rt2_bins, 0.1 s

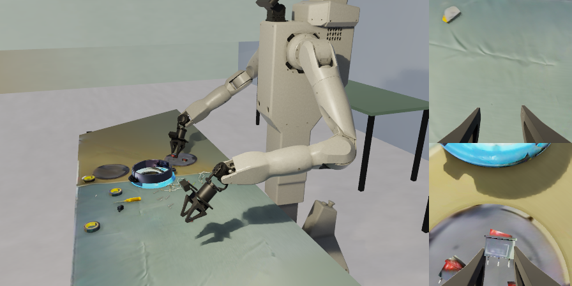R 506 -449 55, 37 47 -80, 79 -62 0, 28. L 599 459 165, 71 13 -69, 17 -99 -1, 41. Base. Camera 796 1673 898, -23 -91 -34, -97 24 0

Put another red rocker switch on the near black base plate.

0 127 130 119 129 129 128 210 128 128 128 128 128 128 137 128 128 128
